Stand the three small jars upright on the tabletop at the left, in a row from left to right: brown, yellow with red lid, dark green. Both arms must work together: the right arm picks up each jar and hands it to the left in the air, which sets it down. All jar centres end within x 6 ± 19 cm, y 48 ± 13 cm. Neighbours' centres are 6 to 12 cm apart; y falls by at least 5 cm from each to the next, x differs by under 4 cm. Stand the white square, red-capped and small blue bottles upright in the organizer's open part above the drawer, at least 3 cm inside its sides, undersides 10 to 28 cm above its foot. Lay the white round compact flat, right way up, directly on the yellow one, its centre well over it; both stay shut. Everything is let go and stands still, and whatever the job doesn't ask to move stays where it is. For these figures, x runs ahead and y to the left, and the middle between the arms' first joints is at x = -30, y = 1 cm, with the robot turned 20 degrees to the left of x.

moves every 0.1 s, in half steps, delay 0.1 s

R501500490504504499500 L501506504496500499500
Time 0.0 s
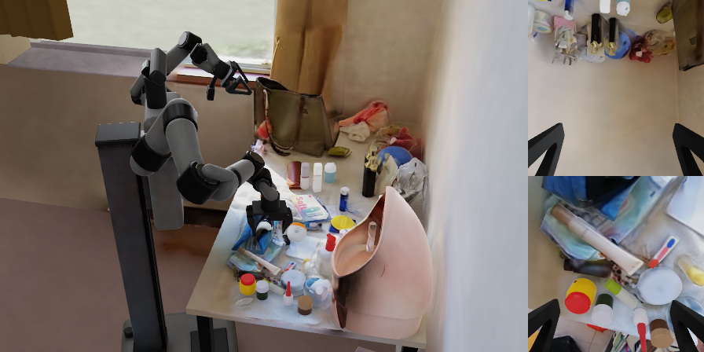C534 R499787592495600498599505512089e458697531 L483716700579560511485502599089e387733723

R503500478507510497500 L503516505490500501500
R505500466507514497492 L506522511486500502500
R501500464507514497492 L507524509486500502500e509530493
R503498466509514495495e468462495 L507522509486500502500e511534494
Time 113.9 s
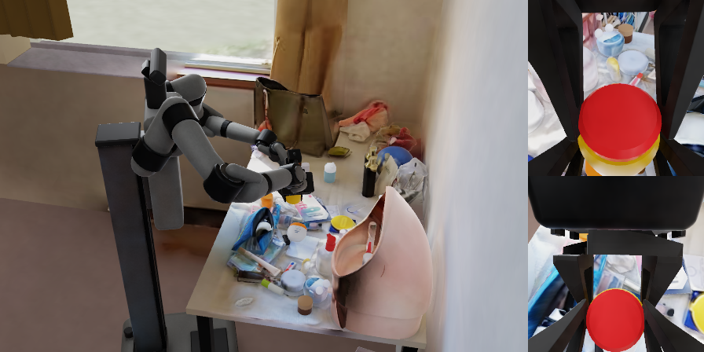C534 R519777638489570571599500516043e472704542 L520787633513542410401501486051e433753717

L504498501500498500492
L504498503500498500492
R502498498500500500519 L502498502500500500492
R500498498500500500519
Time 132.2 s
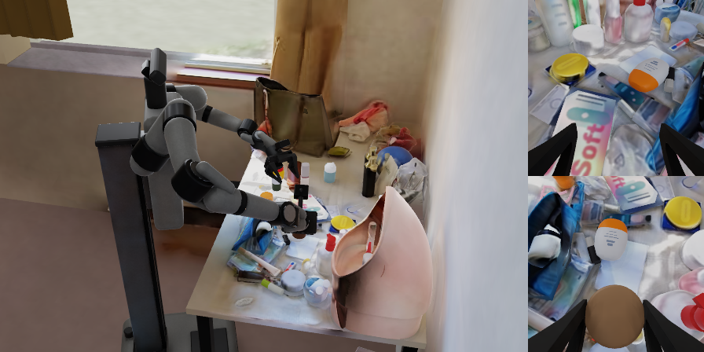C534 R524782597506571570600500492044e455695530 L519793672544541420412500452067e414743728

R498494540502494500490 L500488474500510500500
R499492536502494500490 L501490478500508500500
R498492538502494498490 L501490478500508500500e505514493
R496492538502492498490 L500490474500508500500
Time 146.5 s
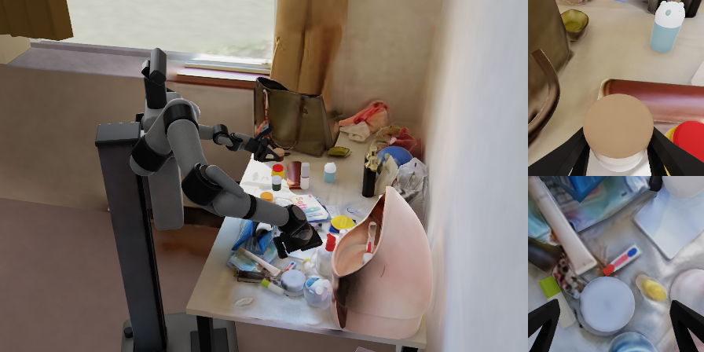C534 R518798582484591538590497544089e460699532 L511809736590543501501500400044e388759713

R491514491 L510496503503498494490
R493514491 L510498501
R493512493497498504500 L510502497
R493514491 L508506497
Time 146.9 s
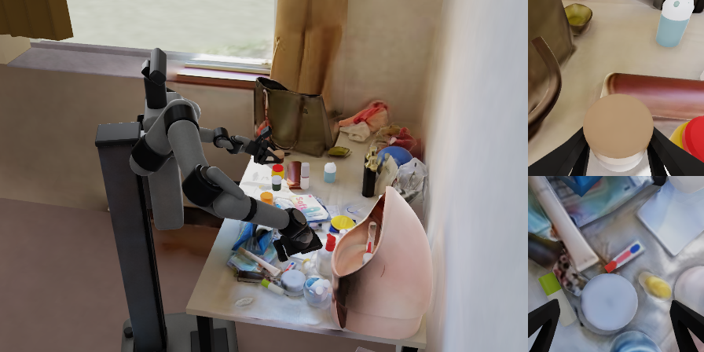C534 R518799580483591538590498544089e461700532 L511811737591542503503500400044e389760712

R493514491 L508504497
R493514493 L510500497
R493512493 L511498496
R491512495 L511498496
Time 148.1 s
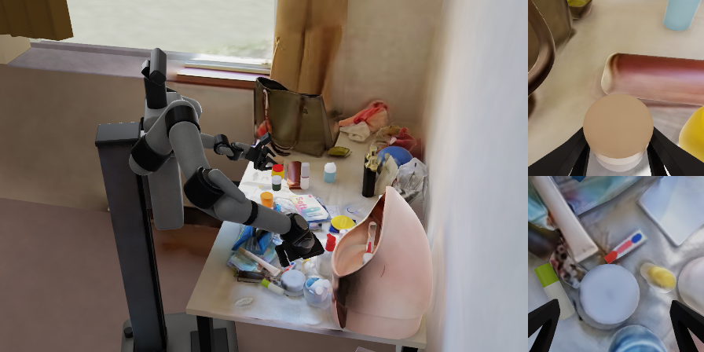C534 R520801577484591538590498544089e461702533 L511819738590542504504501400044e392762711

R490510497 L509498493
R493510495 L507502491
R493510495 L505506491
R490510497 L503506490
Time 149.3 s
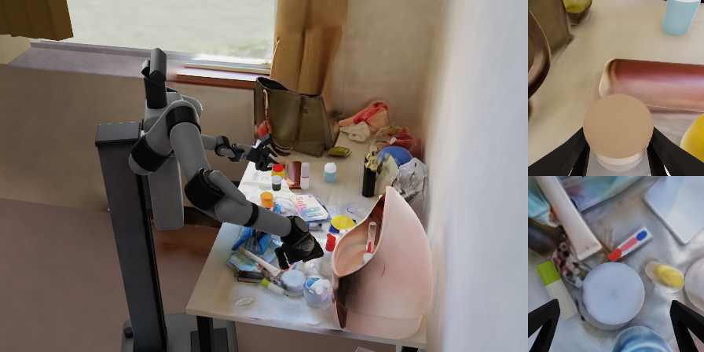C534 R519803576482591537589499545089e462703533 L513819737592540504503501400044e394763711

hold
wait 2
R500512498 L498498500
R498524498 L500496502
R498524498 L500494502
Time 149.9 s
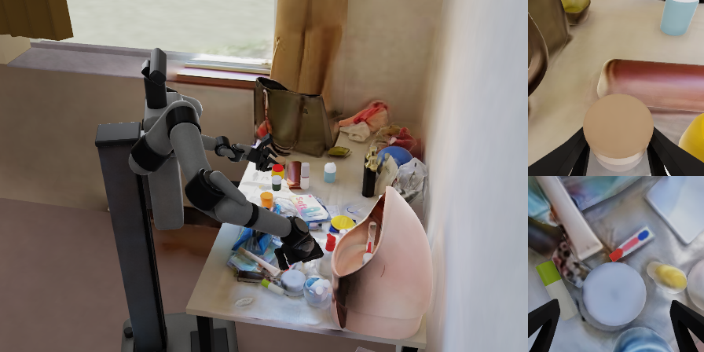C534 R519804576482591537589500545089e462703533 L513819737592540503503501400044e394763711

R502522500 L500494502498500502518
R506524501 L498496502500500502518
R506528501 L497496504500498500514
R502530500 L501488506
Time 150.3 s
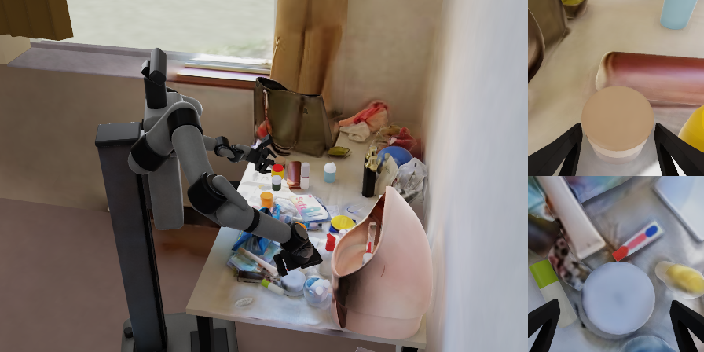C534 R518810576481591536589501545089e463707534 L512821737591542503503500400059e393763710

R506520501 L505486509
R506518501 L503488505
R508522501 L503490507
R508528501 L501492504
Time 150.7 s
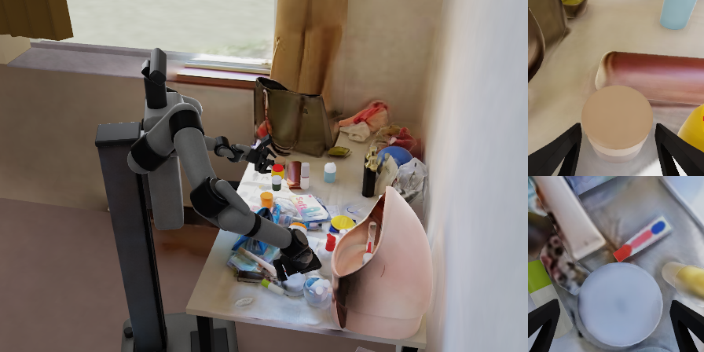C534 R518815575481591536589501545089e465710535 L512820737591541503503500400060e393763710

R504524503
R505518505 L496486501
R508516501 L494476501
R508512499 L494480501
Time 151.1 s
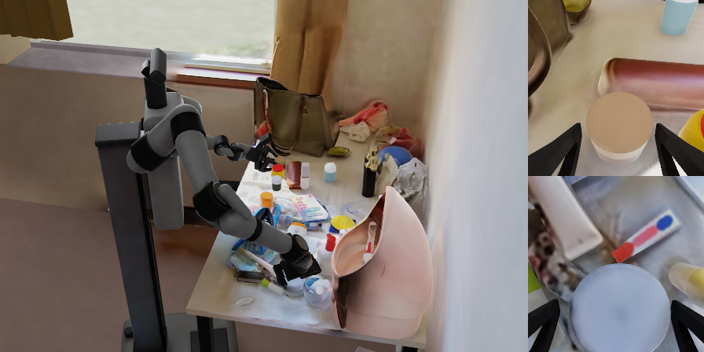C534 R518820575480591536589501546089e466714536 L512817737592540503503500400060e392762711

R504506501500500498492 L492484499
R504500501500500498492 L490484499
R506498499500502498484 L490476499
R504498499500502498484 L490476499
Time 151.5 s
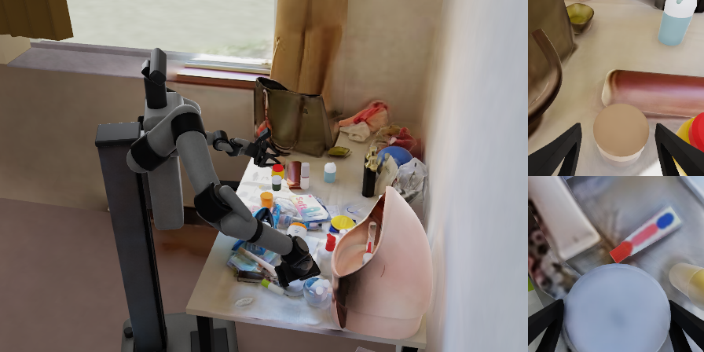C534 R518821576481591537589501546081e466715536 L511813737592540503503500400060e390761711

R504498499500502498484 L490480499
R504498501500500498492 L490482497
R504498501500500500492 L491478495499502504500
R502500500500500500492 L491476495
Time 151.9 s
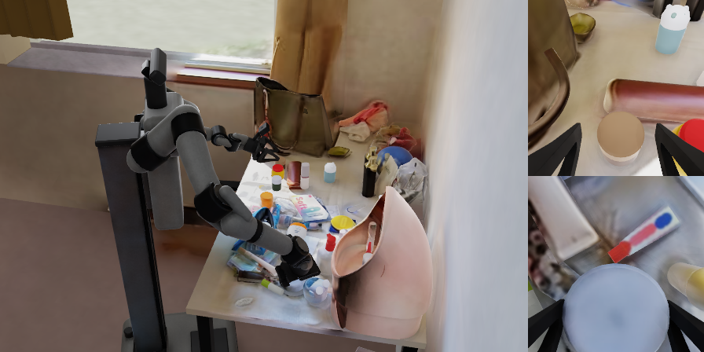C534 R518821576481591537589500546078e466715536 L510807737591540503503500400060e387759712

L493482495499504504500
L494490487501512510508e494498497
L495492481502518514508e497492506
R502488498 L501482478504524517512
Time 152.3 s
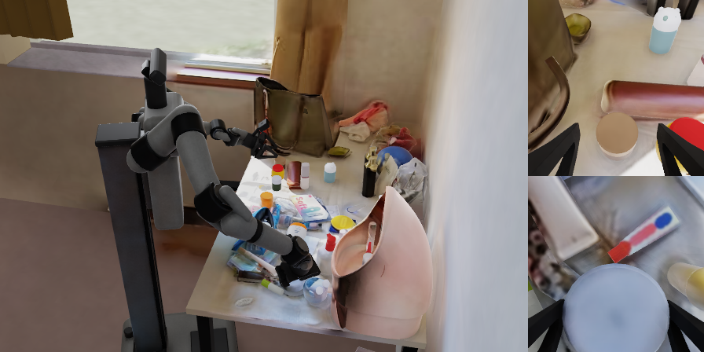C534 R518821576481591537589500546078e466715536 L508803736590545499499501400065e385757713

R500476498 L500484474503526519508
R498478502 L499488480502518514505
R500474500 L499494482501514510508
R494474499 L496500485499512510508e504502499
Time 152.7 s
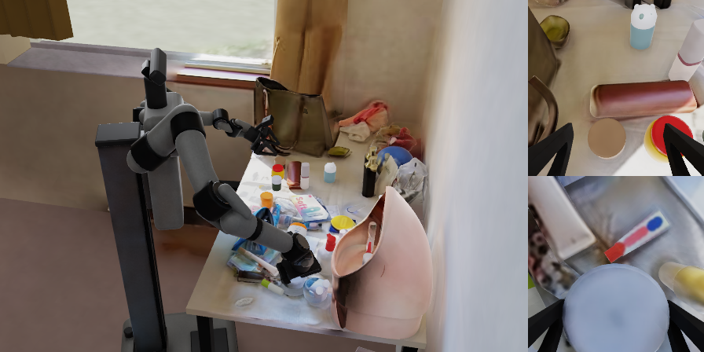C534 R519818576482591537589499546078e466713535 L509799733584553489485503401075e386753716

R492468501 L498494488501512510505e504504499
R496466499 L502488488503512508500
R496470499 L505484493503512507500
R492474501 L503490492503510507508
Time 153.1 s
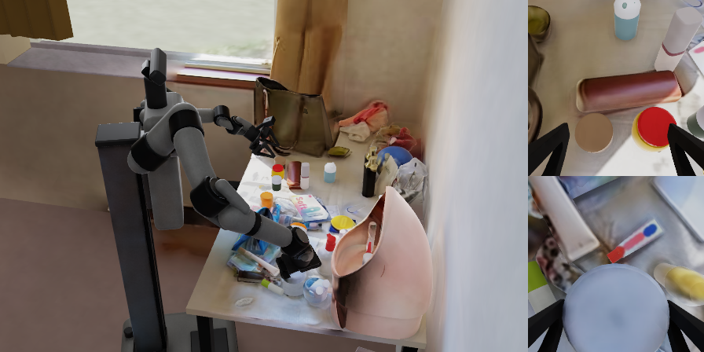C534 R519812576482591537589499546078e464709534 L508799730579559483478501402080e387753717

R490476503 L503492494501508504508
R490478503 L501492492501508504505
R492480503 L503492494501508504500
R490482503 L503492494501508504500e507506497
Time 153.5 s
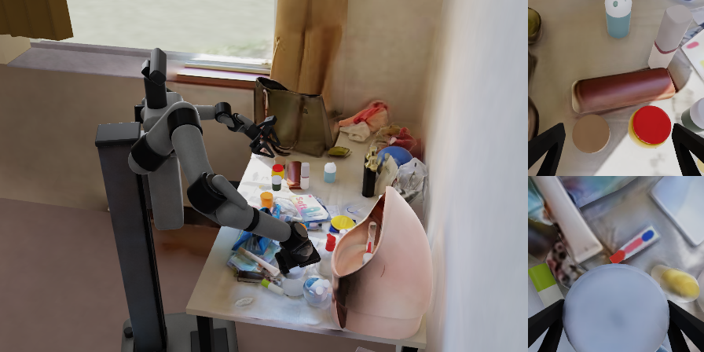C534 R518808577482591537589499546078e463706533 L508798729576561480474501404087e387751718

R492484503 L503494496501506504500e507510495
R492484503 L502492498502504502500
R492486503 L501494496
R492486503 L501496496500504502500
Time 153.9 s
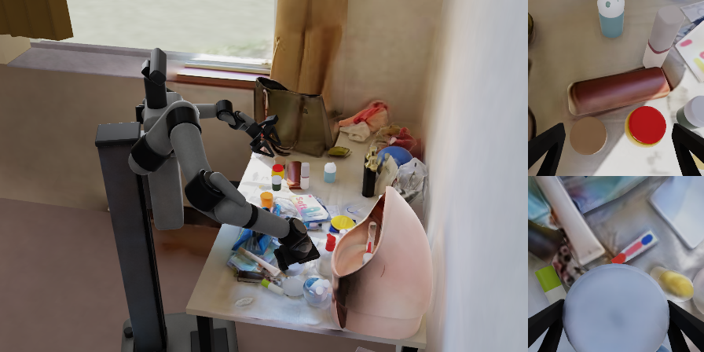C534 R517805578482591537589499546078e462703533 L508797728574564477470501405087e389752719

R492488501 L502496498502504502500
R492488503 L502496500501504504500
R492490503 L502496500
R492490503 L502494500502504502500
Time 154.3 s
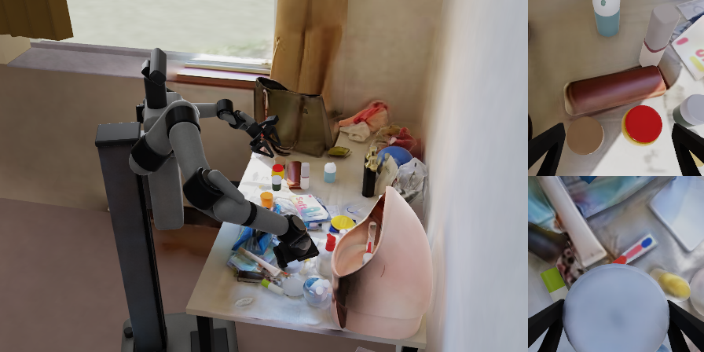C534 R517803578482591537589499546078e461702532 L508796727572565476468500405087e389751719

R492490501 L500496498
R492490501 L502494498502504502500e505506497
R492490503 L501496496499506504500
R491490505 L504494499
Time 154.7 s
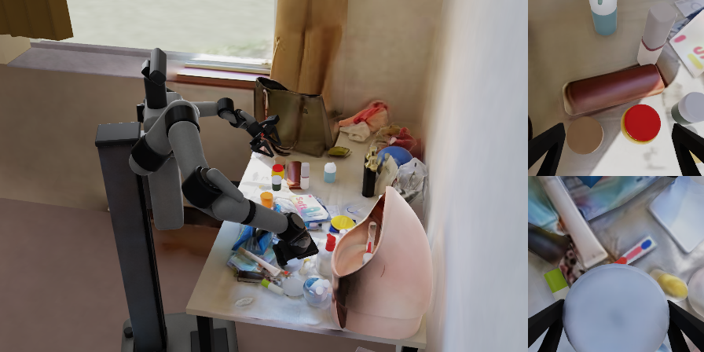C534 R516802578482591537589499546078e460701532 L508796727571566475466501406087e390751720

R492488503 L500496498500504502500
R492490501
R492494501
R494498501
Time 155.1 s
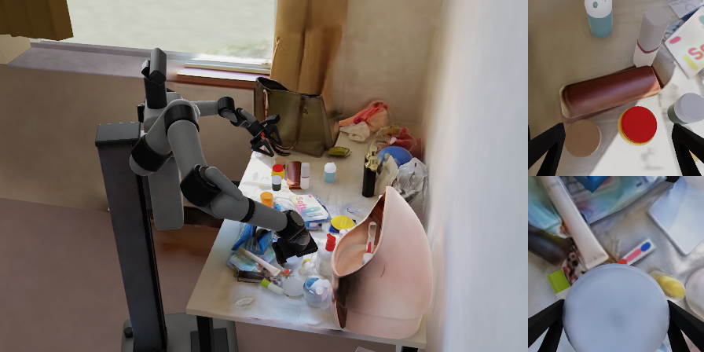C534 R516800579482591537589499546078e460699532 L508795726570566473464500407087e390751720

R494498501
R494498501
R496498501
R496498501
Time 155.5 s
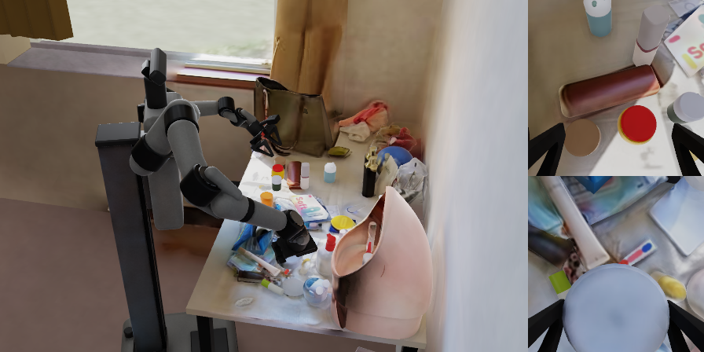C534 R515800579482591537589499546078e459699532 L508795726569567473464500407087e390751720

hold
hold
hold
hold
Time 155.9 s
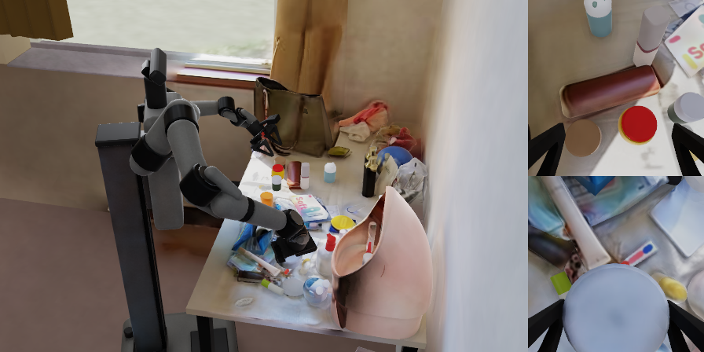C534 R515800579481591537589500546078e459699532 L508795726569567473464500407087e390751720

R500500512500504500490
R498500524500508500490
R499498532500508498490
R503496533500508498490
R507496533502508498490
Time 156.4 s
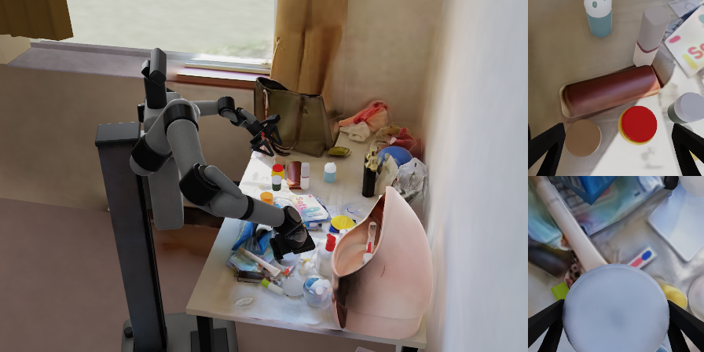C534 R514800582482591537591501541078e459699532 L508795726569567473464500407087e390751720

R507498537502508498490
R504498539502506498490
R503498535502506498490
R507498533501508496490
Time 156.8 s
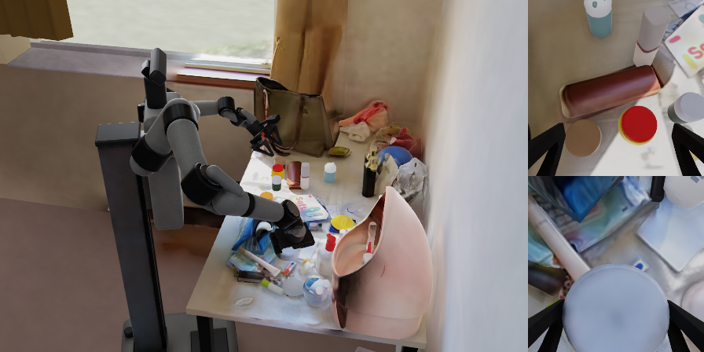C534 R514799588484591538593501536078e460699533 L508795726569567473464500407087e390751720

R507498533500508498490
R506498539502508498490
R508498540502508498490
R507498535502508498490
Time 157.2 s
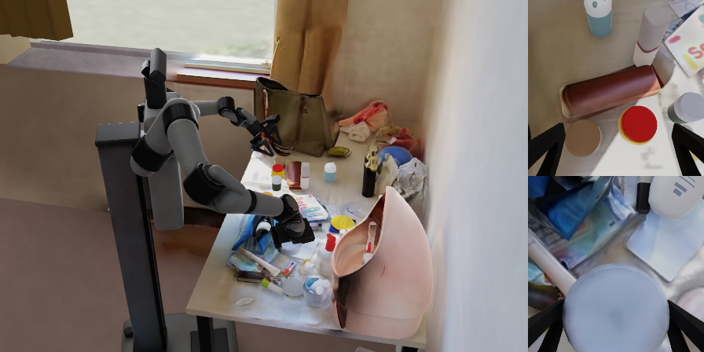C534 R515799593487591539595501530078e462700534 L508795726569567473464500407087e390751720

R507498533502508498490
R509498534500508498490
R511500536500508498490
R510498540503508496490
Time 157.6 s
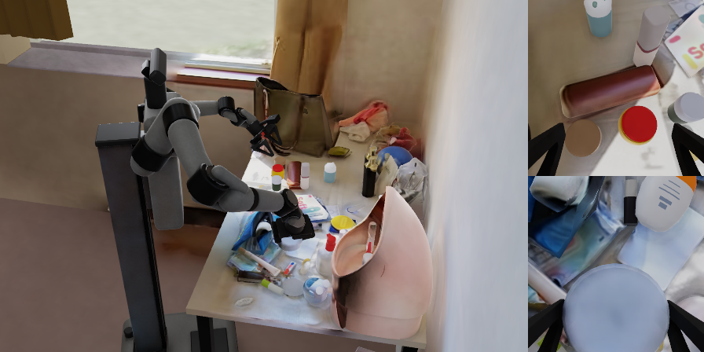C534 R516799599489591539597501524078e463701535 L508795726569567473464500407087e390751720

R509498536503508496490
R511498532502508498490
R513500532500508498490
R515500537500510498490
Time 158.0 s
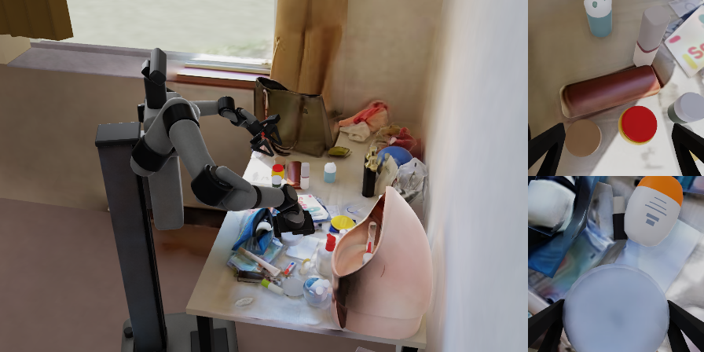C534 R517799604492591540598501518078e466702536 L508795726569567473464500407087e390751720

R517498539503510496490
R517496537503508496490
R515498533502508498490
R517498533502510498490
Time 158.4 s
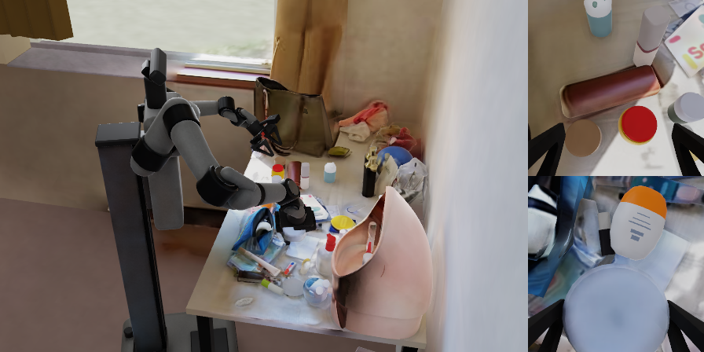C534 R520799610495591540599501511078e469704539 L508795726569567473464500407087e390751720

R521498535503510496490
R519502533500510498490
R518502529500510498490
R520502527502510498490
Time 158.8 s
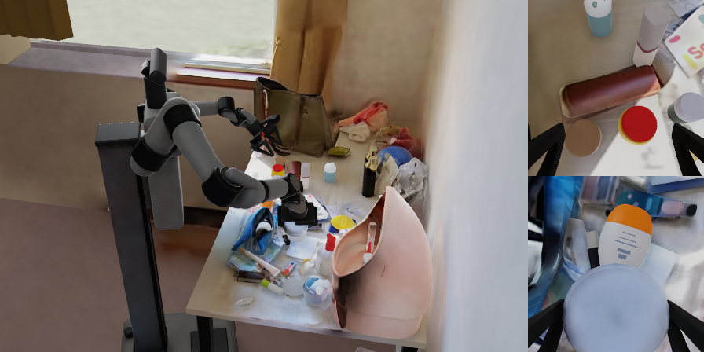C534 R522799616498591540600501504078e472707541 L508795726569567473464500407087e390751720

R522502528502510498490
R524502528500510498490
R524502530500510498490
R524500530502510498490
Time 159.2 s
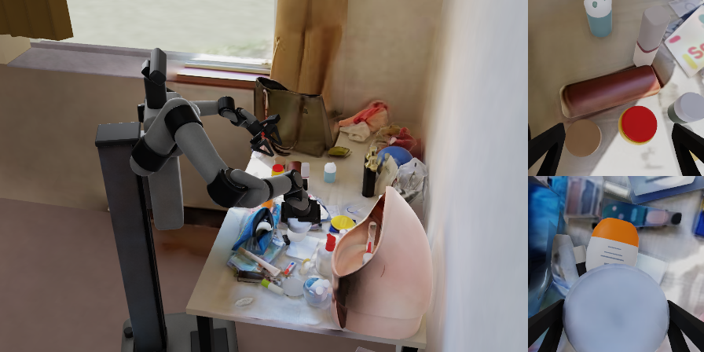C534 R526799620500591540600501498078e474710544 L508795726569567473464500407087e390751720

R525502526502510498490
R527502524500510498490
R527502524500510498490
R526502526502510498490
